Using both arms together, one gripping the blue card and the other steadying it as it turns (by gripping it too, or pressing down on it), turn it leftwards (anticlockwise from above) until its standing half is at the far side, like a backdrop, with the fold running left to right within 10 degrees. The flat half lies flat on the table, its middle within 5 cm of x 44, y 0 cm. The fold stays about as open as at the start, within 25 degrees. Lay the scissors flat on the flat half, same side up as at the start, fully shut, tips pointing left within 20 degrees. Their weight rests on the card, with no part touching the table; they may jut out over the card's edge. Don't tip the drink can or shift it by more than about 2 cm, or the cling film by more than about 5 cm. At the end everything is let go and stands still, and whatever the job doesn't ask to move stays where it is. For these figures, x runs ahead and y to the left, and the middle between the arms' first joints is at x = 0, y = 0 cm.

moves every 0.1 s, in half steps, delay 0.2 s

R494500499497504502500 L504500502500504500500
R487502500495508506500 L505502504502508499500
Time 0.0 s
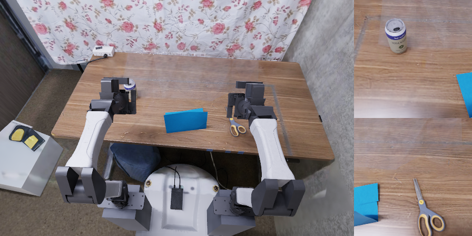C556 R566679381502568574600501496073 L442680388503568573600500496073

R473504500487518512500 L513502508500518497494
R459514498479526518500 L520506513502528496494
R452528496470534523500 L526510518502536493493
R453542488461542524500 L530514523502540493500
R456548481456546525495 L535520524501544492491
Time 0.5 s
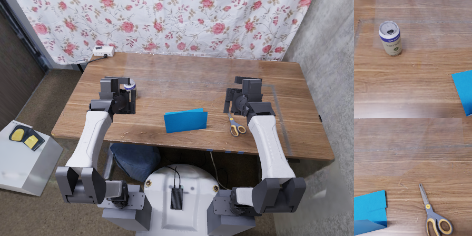C556 R559674384501567574599509490073 L444679389511566574599498487065

R456546481455548526495 L538528524500546493500
R456544478455548526500 L541528524501546492490
R454544479456548525500 L544528525501546492500
R453544478456546525500 L546530525503546490490
R452544479455546524500 L548532527503546490500
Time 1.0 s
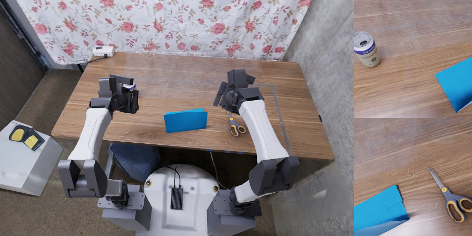C556 R548676386503579561591523465067 L450681392532564570593494463046

R454544482455546524494 L550534527503544488490
R452544483455546524494 L550534527503544488500
R448544481454544525495 L555536526503544488490
R444542482455544526500 L560538527505544486500
R440540483456542528500 L565540526505544486490
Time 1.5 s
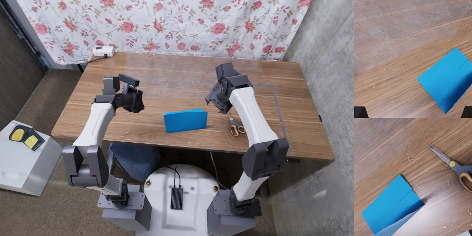C556 R538679389502590544572529437060 L459688397554560559579489440031

R437540482454542529500 L570542527505544486500
R436540485454542529500 L579544526505546484490
R435540486454542529500 L582546526505546484500
R435540486453540530494 L584550525504546482490
R433540488454540532494 L586552525502544483500
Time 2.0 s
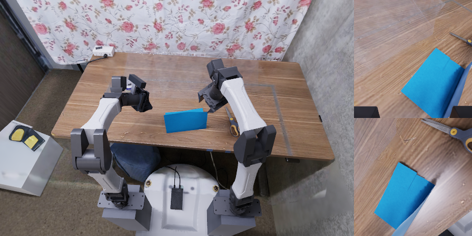C556 R527682392495595530550529418057 L471695403571554545561484422016

R452534483462530523500 L562538516503532488500
R454534482463528520500 L561538514503530488500
R455530486464526519500 L558536511502528489495
R453530490466524518500 L560542517500528487495
R457536490468522517500 L557546510497526490493
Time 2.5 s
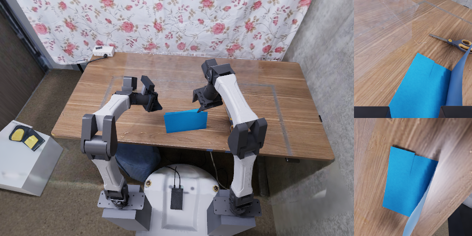C556 R520683394486597521531524408053 L481701407581548533546482413008

R465536484468520514500 L548544504496522491500
R471532484471516512500 L538536501497518492500
R475530486472514509500 L534530502498516494500
R478530487473510508500 L530530500498514494500
R478530484475508506500 L527530500496514495500
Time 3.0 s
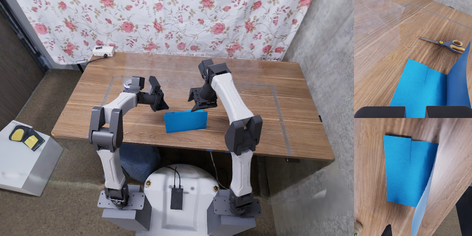C556 R515684396479597516519520404053 L489705409586544524535481408000

R480532480475508506500 L526534498495512496500
R481532482476508505500 L524534499495512496500
R481532482476508505500 L524534495495512496500
R485532484477504502500 L520532493493510498500
R487534482478502501500 L514530492493508498500
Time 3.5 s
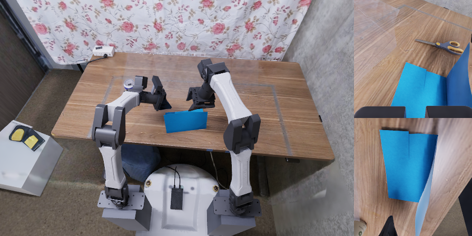C556 R512684396476596513514517402053 L492707410588542520530481407000

R490534483480502500500 L511526492493506498500
R492532479480502500500 L511526492493506498500
R492532479480502500500 L511528492493506498500
R493530480482500499500 L510528493494506499500
R496524485486500498500 L508524494494504499500
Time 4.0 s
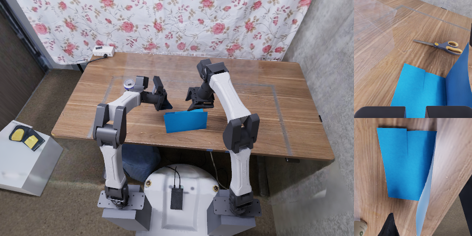C556 R511686396475596510512513402053 L493708410589542519529480406000

R500514490492500499500 L505514494
R502502496 L502504496
hold
hold
hold
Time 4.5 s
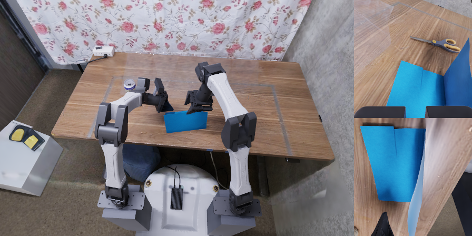C556 R511689394475597504513507401053 L494710409589542516527478406000

hold
R501506502500500500496
R501514502
R501534502495500496500
R500550503492500496500
R497560510492500496500
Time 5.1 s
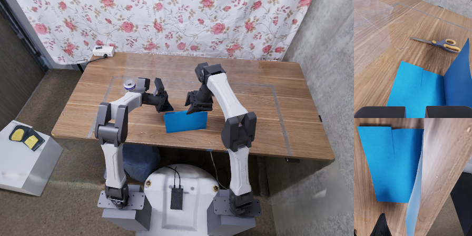C556 R511691393476597501513504401047 L494710410590541516527479406000

R496574511489500496500
R495580514489500496500
R495580516491500494500
R495554516498500497460
R495530516503500500460
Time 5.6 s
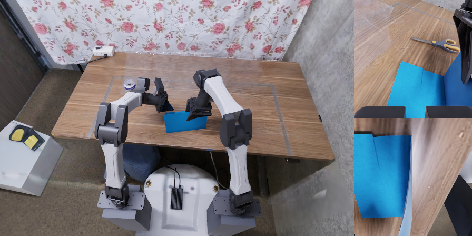C556 R511704392480597489512492401041 L494710410590541516527479406000

R495512516507500500466
R495506516508500501488
R495506516508500501500
R495506516508500501500
R495506516507500500500
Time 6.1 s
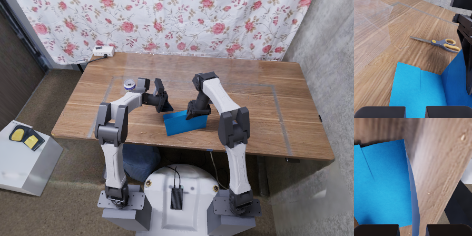C556 R511706392480597488512491401003 L494711409590542516527478406000

R496498515508500501498 L509500496
R495492514508500501498 L518502491
R502476509511500502498 L540506480
R505462504511500502498 L560506473
R524456485511500502498 L573502470
R542448469510500500498 L576492475506494501500
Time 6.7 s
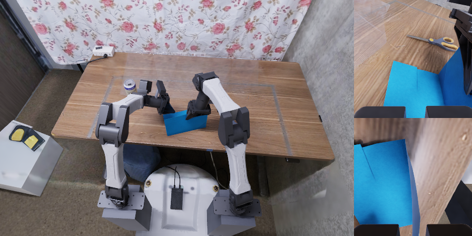C556 R511706392480597489512491401003 L499715405590542513525476406000

R558454451507498500498 L566488488510492500500
R567458450504498499498 L556486498512490499500
R560476460 L534500509510488500500
R544492472506496501498 L516514515509488498500
R524502485507494500498 L504524519507490500500
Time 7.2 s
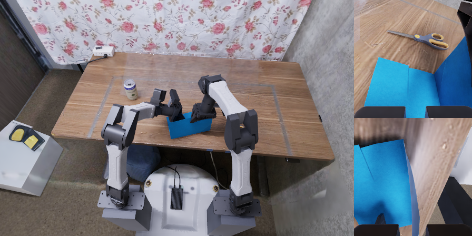C556 R520704383480597488510490401003 L513720397590543511523476406000

R512500493507494500498 L500532520504490499500
R510498500510496500497 L500536517503492500500
R510498500507496500497 L500536513498492501500
R510498500504496499497 L497536510497492502500
R510498500 L497530510497494502500
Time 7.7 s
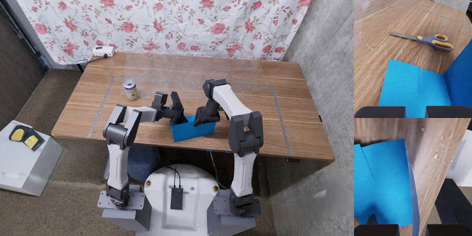C556 R521706382479597490511492401003 L513724398590541514524479405000

R510498500 L497530510498494504500
R510498500 L496534508497494502500
R510498500 L498534507497494502500
R510498500 L496536505495494504500
R510498500 L498530507495494504500
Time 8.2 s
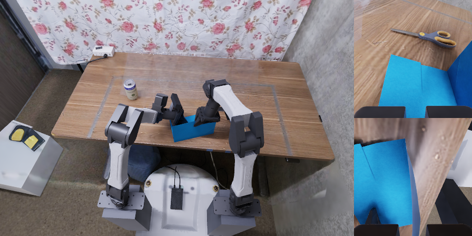C556 R521706382479597490512493401003 L513727399590540515524480405000

R510498500 L498522507495494504500
R508498501 L498518507497494502500
R508498501 L496516505497494502500
R506498501 L496518505495494504500
L495518504495494504500
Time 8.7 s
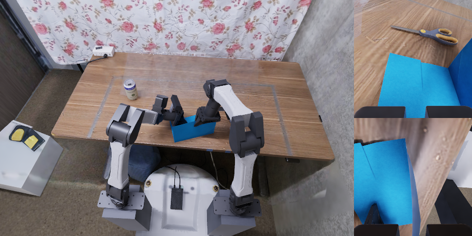C556 R521706382478597491514493401003 L513728399590540515524480405000

L495516504495494504500
L497512502497496502500
L497512502
L497510502
L496510501
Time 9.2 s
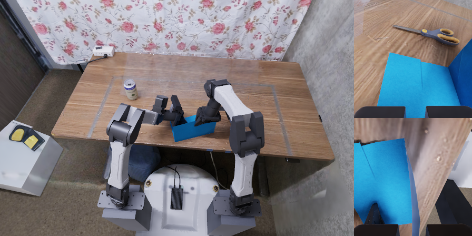C556 R521706382478597491514494401003 L513729399590540515525479406000

L496510501
L496510501
L497510500
L497510500
L497510500
L497508500
L497508500
L497510500
R503498500500496497506 L497508500498498504506
R506498501501492494500 L497508500
R514498505503480488500 L497508500498496504500
R520498510504468482500 L497508500498492504500
R520498517504458479500 L495510496495492504500
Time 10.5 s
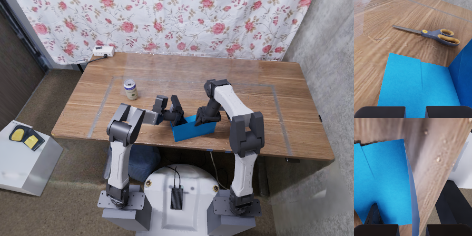C556 R523706382481598491515494401003 L514729400591539516525480405000

R520504520504452479500 L491512492494490505500
R522508519506450478500 L490514487491490504500
R522508516506448478500 L490514483488490504500
R519506516506448478500 L489516478486490505500
R516504515504446479500 L489516476485490504500
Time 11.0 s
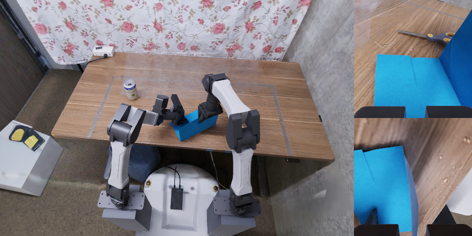C556 R528705387497600495538497408003 L514728403590538522529484406000

R514504515506444481500 L490516470484490505500
R512504513506442481500 L490518467482492506500
R511506514506442481500 L490518463479492506500
R509506518508440481500 L491520462479492506500
R506506521510438480500 L492520459479492506500
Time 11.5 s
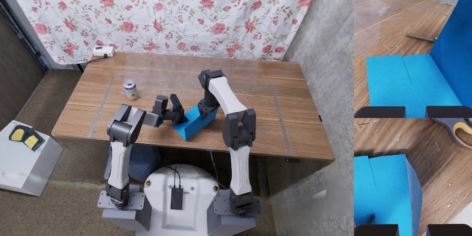C556 R532705391510599504560497420004 L514728405589537528535486407000

R502506523510436480500 L492520459479492506500
R499506526513434480500 L493520458479494506500
R498504527514434482500 L495522456478494507500
R495506526515434484500 L496524455478494507500
R492502523514432485500 L498522451478496504500
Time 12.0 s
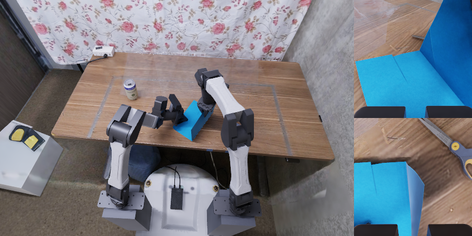C556 R535706397520596518579495440004 L513728406587537534541487410000

R483492520516430488500 L501516454480496503500
R478490521517428490506 L501514454480498503500
R477490522518430491500 L502514456481498504500
R472490523518428491500 L502516456481498504500
R468492524520426493500 L502516456481496504500
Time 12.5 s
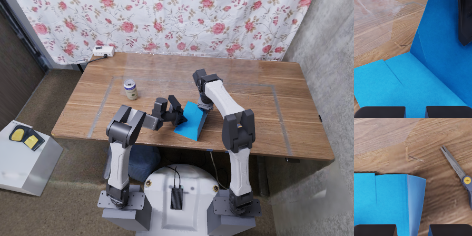C556 R537707403520591537594493466006 L513728405585537538546485412000

R464492525521426494500 L502516456482496503500
R461492524519426496500 L502516456482496503500
R454492525520424497500 L503518458482496503500
R448492524518422501500 L502516459482496503500
R445490524518422504500 L498516461482496503500
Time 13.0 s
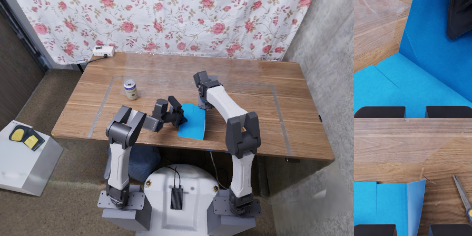C556 R537707408515584552599489490006 L513728404583537541549485414000

R441490522514420505500 L500516463484496505500
R438490521510418507500 L500516463484496505500
R437492520505418506500 L498516464484496505500
R435494516502416509500 L496516465484494505500
R431496514499414508500 L495518466484494505500
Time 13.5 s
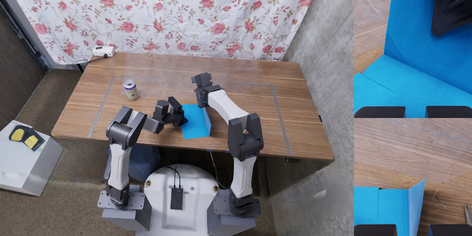C556 R534706414498579561596486522006 L514728404582537544552483416000

R425496516499414508500 L494518469485494506500
R419498516499412508500 L491520472486492508500
R419504508496412508500 L490520473486492508500
R420506500494414509500 L490520473488490507500
R420506497493416510500 L490522473486492505500
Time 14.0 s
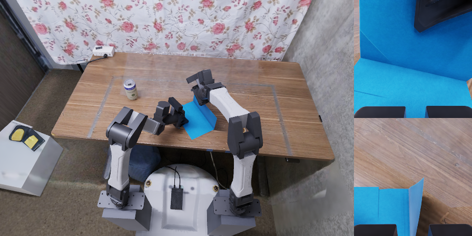C556 R530705418481578559585483550005 L514728403581537546555482418000

R421508492490416510500 L490520473486490505500
R422508486490416510500 L488520474486490508500
R424510479490418510500 L488520474486490508500
R426510475490420513500 L488520474486492508500
R437510472488436514500 L486522475486494508500
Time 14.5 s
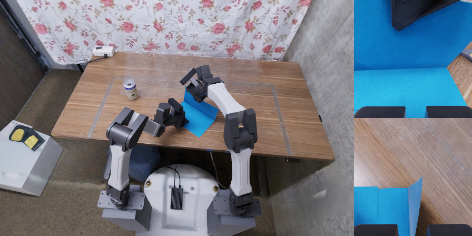C556 R523705422463579549561481577004 L515728403579536550559482421000

R440510470488440514500 L485522476486494508500
R442510466488442514500 L485520476486492508500
R442510469488444514500 L483522478486492508500
R442510466488444514500 L480522477486492508500
R442510466488444514500 L480522477486492508500
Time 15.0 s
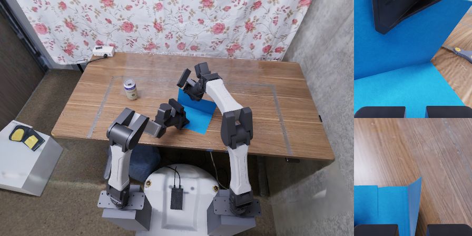C556 R518705423452580537537480591004 L516728402578536552560481423000

R441508464488444514500 L480522477487492510500
R446508465488452514500 L482522479487492510500
R454508465488464514500 L479522478487494510500
R459508466488472514500 L479522478486494508500
R462508469488478514506 L479520478486496508500
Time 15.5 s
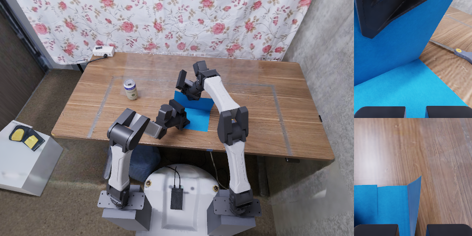C556 R515705422447580527519481596004 L516728402577536553562481424000

R464508472488482514500 L480520480486496508500
R471508474488484514500 L484522482486498508500
R476508478488488514500 L486522485488498507500
R481506482488492511500 L489522488490498507500
R484504485492494509500 L490520490492500506500
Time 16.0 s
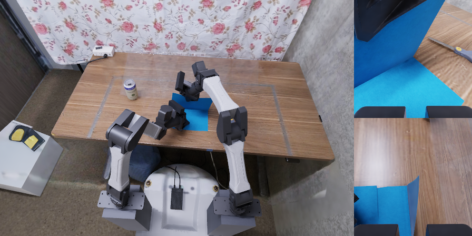C556 R512705420443579521513483598004 L515728400575538553563480425000

R488500487493496508500 L491518494494500505500
R493498488494498505500 L492516493494500505500
R494498489495500504500 L492516496494500505500
R496498491495500504500 L492516496494500505500
R497500492 L492516496495500504500
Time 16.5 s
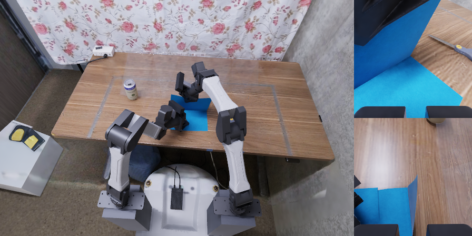C556 R511706419441578519511485598004 L515728399575540553563480425000

R498500494 L495516496495500504500
R498500494 L493516498
R499500496 L493516498
L493516498
L493516498
L493516498
R499500498498502501531 L493516498495500504490
R499500498498502501531 L493516498
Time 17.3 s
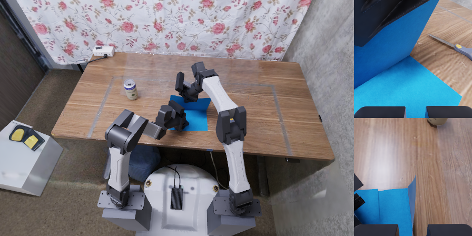C556 R510706419440578518511486598004 L515728399575540553563480425000

R504498509505502496520 L499510498
R508498527514502495500 L499508498
R507496530515500494500 L499508498
R509496528515500494500 L499508498
R506498528515500494500 L500508500
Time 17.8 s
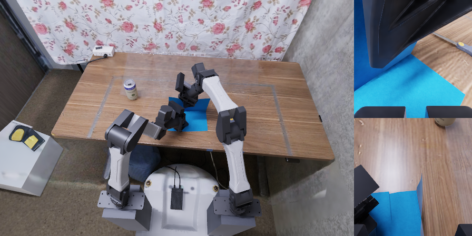C556 R509706415438577512511494599034 L514729399574541553564480426000

R508496527514500495500 L500508500
R510486523515502496512 L500500500500502500500
R512476516513502498512 L500492500502502499500
R518450511517504500506 L501472502506502498500
R528422507518506501500 L504454505511500494500
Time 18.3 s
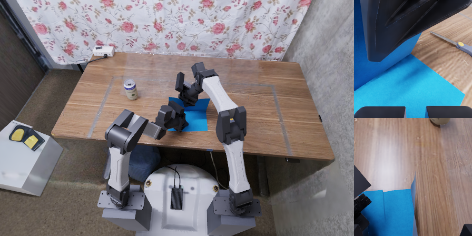C556 R510706418440578517512488599047 L514729399574541553564479426000

R540398503522508503500 L505432506514500492500
R548380504525512504500 L504412509520500490500
R562396496520520500500 L510392513525502486500
R568422487512526499500 L518372517531502482500
R578462477500536497500 L514354519536502481514
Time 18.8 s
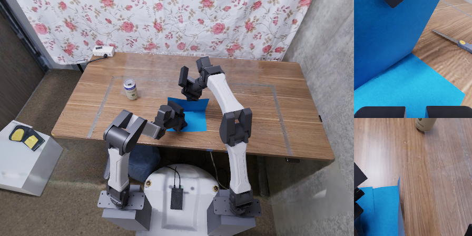C556 R516692420440574530517476596044 L511729398572544553566479428000

R557488480493530498500 L521354522537504480507
R563500480490534497500 L516342525539502478506
R540498487493526500500 L522358526539504478506
R544500479491528502500 L496364515534498485517
R550492480493532500500 L474366505531494492505
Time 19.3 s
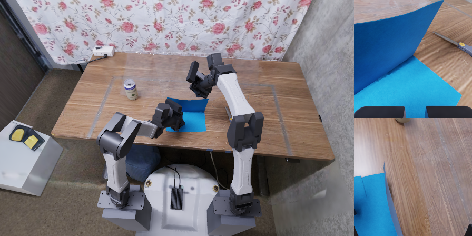C556 R528689418448577538533476591044 L509723397571545555568481429013

R552490479493534500500 L460366500529490496500
R551490482493534500500 L454364502528488497517
R550496483493534500500 L450372500524486499517
R548502481491534502500 L445386494521486502508
R538500481491528502500 L463400498522490499500
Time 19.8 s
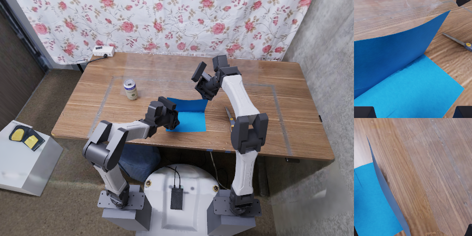C556 R537690416457579543549480585044 L495714394560551562576487437035

R537502482492528503500 L462404496522490499515
R537502482492530503500 L456406495520488500515
R542508479491532502500 L444400492520484500507
R534504482494528502500 L462398503525488496500
R534504482494528502500 L461402502525486496514
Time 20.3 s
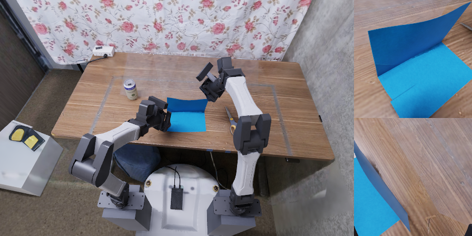C556 R543693415464582545561484578044 L482711389548560564583491446048

R534506482492530503500 L458408497523484498514
R540510483492532503505 L445406494522482499507
R534506482494528505500 L461408504526486495500
R534510482494528505500 L461412504526486495512
R536512481494530505500 L457414502525484496512
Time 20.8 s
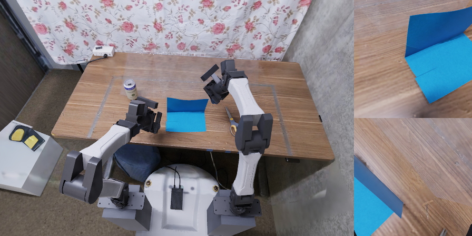C556 R550697414471584546572488568048 L468706383534566567591496458062

R537516480494532505500 L445412496525480496506
R531510482495526504500 L461414504528486497500
R542518479494534505500 L488418517531494494500
R550528477492540506500 L513426528531502492500
R561538472490546507500 L521426534534504489500
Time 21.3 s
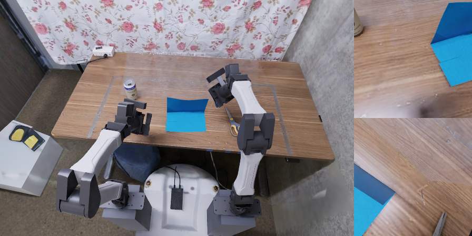C556 R557704412478587545583492555048 L455704377521571567596499471074

R562538473490544507500 L523422540537506490500
R552530476495538506500 L524420542539506488500
R538518481498532507500 L524420542539506488500
R530514483499526506500 L524422542537506490500
R524506485502522506500 L522434543533504490500
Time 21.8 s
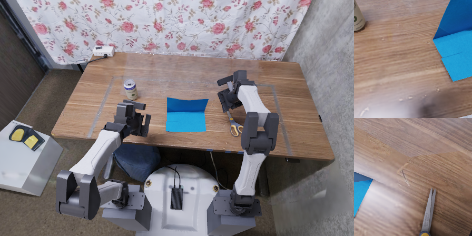C556 R567712408486589543593497536048 L455703376521570568596500471074

R522504486501518504500 L518446541528504491500
R518500487501516504500 L516454538524502492500
R515498486501514504500 L514460532520502493500
R514500485501514504500 L514466525515502494500
R514502482500514503500 L512474519512504496500
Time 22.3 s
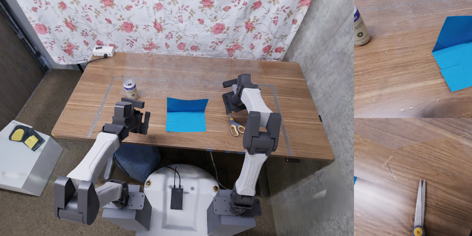C556 R571715408489589544596499527048 L456698379522563574596501471074

R512500483500514503500 L510486510508502497500
R509496486500510503500 L504496502
R504492489502508503500
R502490489501506502500 L499506496
R500490487501506502500 L499508496
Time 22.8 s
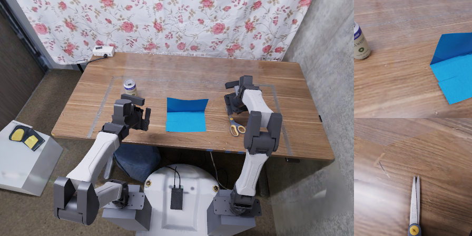C556 R574717407490589544597500523048 L457694382524558578595501469074

R500490487 L499508496
R500490487 L499508496
R500490490 L499508496
R501494494 L498508497
R501498494 L498508497
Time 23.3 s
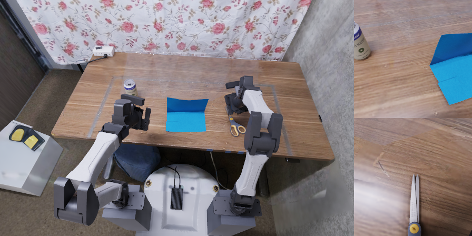C556 R573716406491589544598500521048 L457694382524558578595501470074

R501504494 L499506496
R500504497 L498506497
L498506497
L498506497
L498506497
